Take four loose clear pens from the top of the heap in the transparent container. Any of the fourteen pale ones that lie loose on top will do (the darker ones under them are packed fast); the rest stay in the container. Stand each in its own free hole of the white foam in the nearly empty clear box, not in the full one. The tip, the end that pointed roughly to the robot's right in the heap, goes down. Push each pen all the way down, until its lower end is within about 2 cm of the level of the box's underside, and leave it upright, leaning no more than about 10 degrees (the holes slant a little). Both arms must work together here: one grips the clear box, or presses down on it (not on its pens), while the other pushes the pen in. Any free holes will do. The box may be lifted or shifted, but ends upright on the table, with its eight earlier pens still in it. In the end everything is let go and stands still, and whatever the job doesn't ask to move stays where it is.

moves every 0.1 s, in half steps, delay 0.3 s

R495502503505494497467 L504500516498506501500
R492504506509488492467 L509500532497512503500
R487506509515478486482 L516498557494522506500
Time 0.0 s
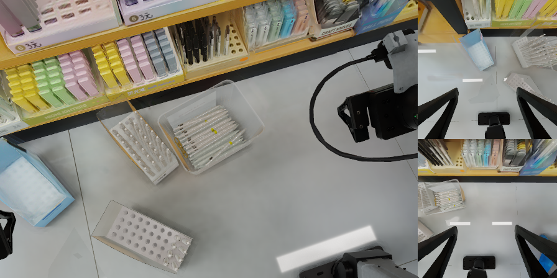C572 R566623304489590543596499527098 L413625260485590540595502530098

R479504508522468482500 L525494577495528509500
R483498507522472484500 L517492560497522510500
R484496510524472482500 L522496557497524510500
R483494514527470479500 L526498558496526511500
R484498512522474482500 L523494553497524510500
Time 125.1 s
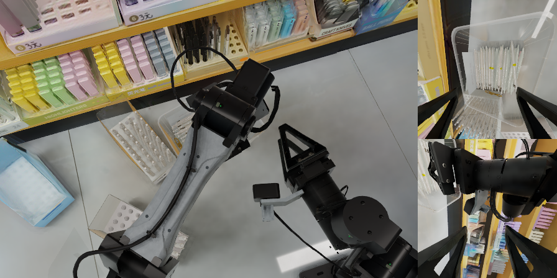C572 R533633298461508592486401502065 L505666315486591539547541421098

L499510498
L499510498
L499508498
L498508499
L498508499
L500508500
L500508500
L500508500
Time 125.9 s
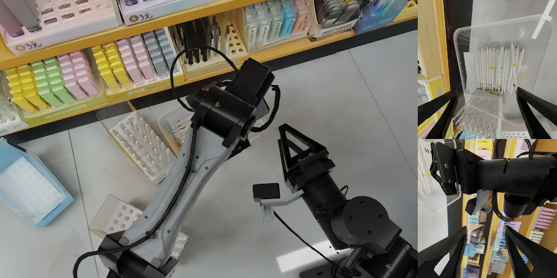C572 R533633298461508592486401502065 L505666314486591539547540421098

L496510505498500501460
L493514510498500499460
L488524519496502499460
L480536523494502498460
L475552534494500498467
L478560537494500498486
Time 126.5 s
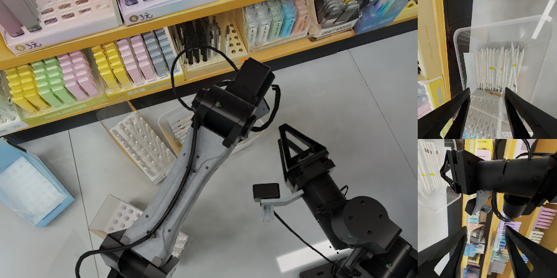C572 R533633298461508592486401502065 L505666315486591539547540421050

L486562533
L495548524
L500538519
L500532519
L499536518
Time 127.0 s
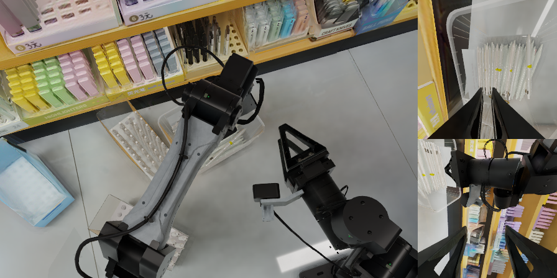C572 R533633298461508592486401502065 L500674320485592535548538421017

L497528518
L497528518
L495528515
L497524516
L495526515
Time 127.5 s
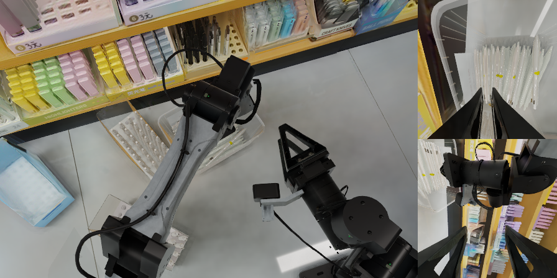C572 R533633298461508592486401502065 L500679321486593535547537420017

L496520513
L497518510
L498514508
L498514506
L498514506
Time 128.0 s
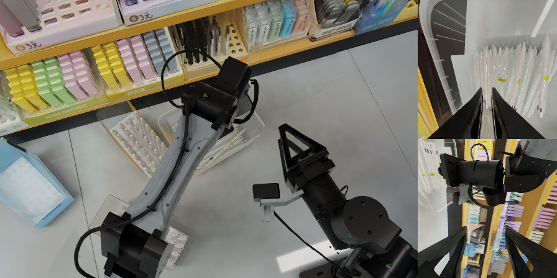C572 R533633298461508592486401502065 L499681323486592536547538421017

L498514506
L496514505
L497512503
L498510499
L501504498
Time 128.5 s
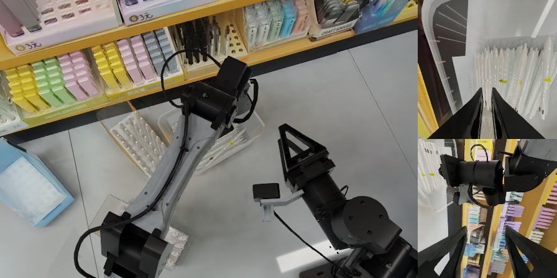C572 R533633298461508592486401502065 L499682324487592536547538420017

hold
L502496501
L502494501
L502494501
L502494501
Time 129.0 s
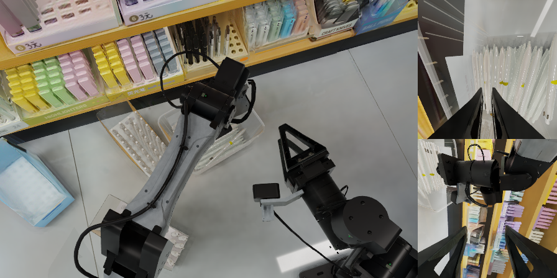C572 R533633298461508592486401502065 L499683324486593535547537420017

L502494501
L502494501
L502494501
L502494501
L502496501
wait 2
L500508500
L498516499
L498520501
L499526504
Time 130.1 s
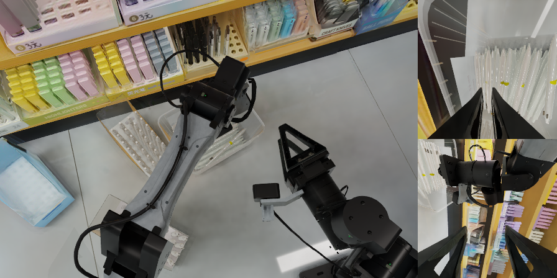C572 R533633298461508592486401502065 L499682324487592536547538420017

L498528506
L498528506
L497528503
L497524503
L495520503
L496518501
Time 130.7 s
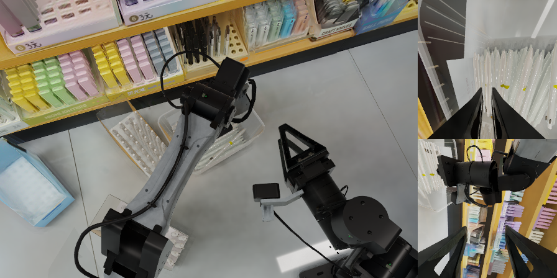C572 R533633298461508592486401502065 L499684324487592536547538420017

L496516501
L496516501
L496510501
L498504501
L498504501
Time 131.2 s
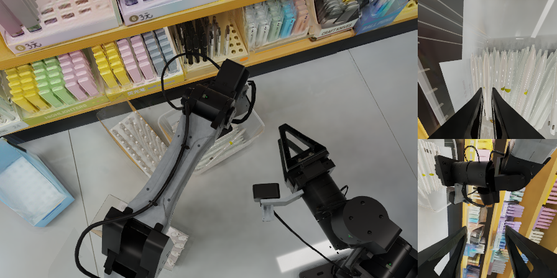C572 R533633298461508592486401502065 L499686324487592536547538420017

L498504501
L498504501
L498502501
L498502501
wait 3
L498502499500500500483
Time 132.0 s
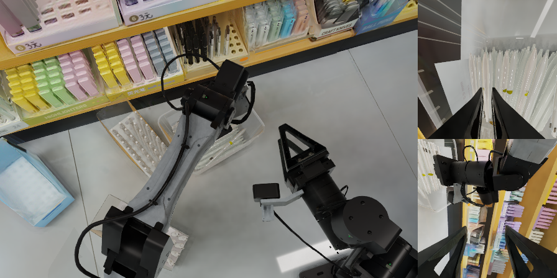C572 R533633298461508592486401502065 L499687324487593535547537420017

L498502499500500500483
L498502501500500500493
L498500501500500500494
L498500501500500500494
L499482496
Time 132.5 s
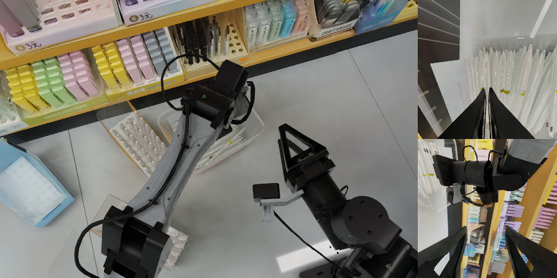C572 R533633298461508592486401502065 L500687324488593535547536420008

L501464490
L505430478502500501494
L509396465
L517374457507494490494
L523362453511486478493
L526378449506478468494
L536386459507472458493
L542404465503468451493
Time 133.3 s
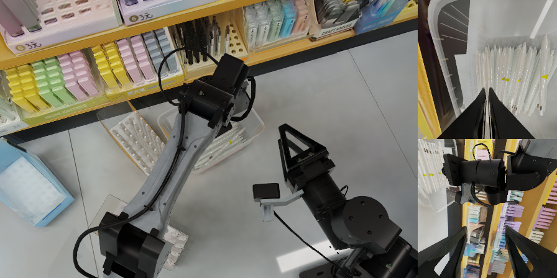C572 R533633298461508592486401502065 L498678322488593535550537421008

L540420466499466449493
L541424469497464449493
L542420473497464447493
L538412478496462444493
L536408480496462444493
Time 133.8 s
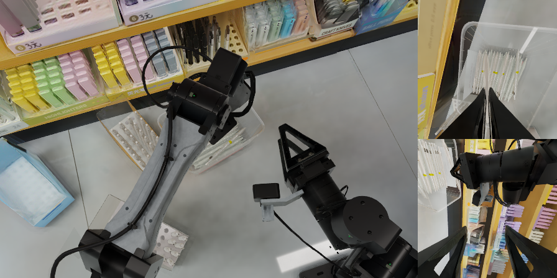C572 R533633298461508592486401502065 L503667318502594534570523432008

L536404480494464444493
L537402476494464444493
L538402472492466445493
L538400472490466445493
L539396474490468445493
